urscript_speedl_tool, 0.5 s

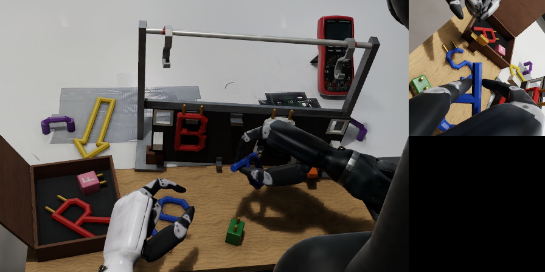R 113 574 527, -82 55 -12, -49 -60 63, 11, tips -6 93 167, -6 131 175, -16 96 119, -34 97 119, -51 98 109. L 35 584 461, 80 15 59, -47 -47 75, 23, tips -14 95 169, -15 144 176, 1 103 122, 22 107 121, 38 110 118. Camera 719, 7 70 71, 99 -10 0

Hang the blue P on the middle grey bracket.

speedl(in_tool([-0.052, 0.002, 0.029, 0.28, -0.97, -0.69]), a=5) # right
rq_move(255) # right
set_thumb([0.000, 0.000, 0.000]) # right
set_index([0.000, 0.000, 0.000]) # right
set_middle([0.000, 0.000, 0.000]) # right
set_ring([0.000, 0.000, 0.000]) # right
set_little([0.000, 0.000, 0.000]) # right
speedl(in_tool([0.000, 0.000, 0.000, 0.00, 0.00, 0.00]), a=5) # left
rq_move(178) # left
set_thumb([0.000, 0.000, 0.000]) # left
set_index([0.000, 0.000, 0.000]) # left
set_middle([0.000, 0.000, 0.000]) # left
set_ring([0.000, 0.000, 0.000]) # left
set_little([0.000, 0.000, 0.000]) # left
